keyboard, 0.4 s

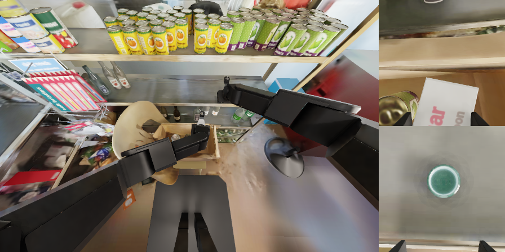R 217 507 478, 1 89 45, 100 -3 3, 50. L 71 597 314, 6 85 53, 99 0 -11, 40. Base. Camera 244, 1 87 49, 100 -1 0

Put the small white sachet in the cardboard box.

R> d4 r1 w11 L> a2 f35 w4 x5
